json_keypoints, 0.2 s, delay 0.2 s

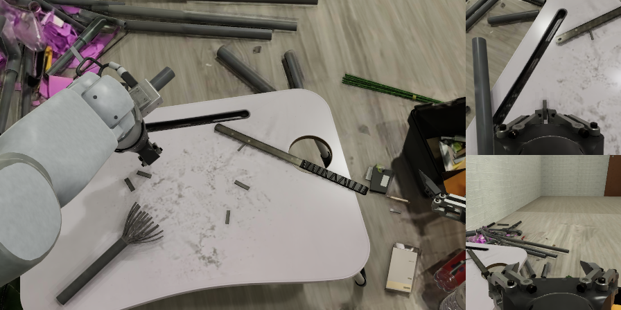R 540 -347 129, 93 24 -26, 25 -97 1, 97. L 693 125 23, 28 -17 -94, -84 -52 -16, 5. Camera 138 68 981, 48 -8 -87, -16 -99 0
{"right": {"points": [427.5, -375.9, 161.1, 525.2, -291.0, 128.8, 554.1, -404.0, 129.9]}, "left": {"points": [658.8, 145.9, 136.3, 682.4, 118.6, 21.2, 703.2, 131.4, 25.1]}}

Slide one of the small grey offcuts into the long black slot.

{"left": {"points": [707.5, 181.3, 128.3, 737.5, 152.0, 15.4, 756.4, 153.8, 21.7]}}
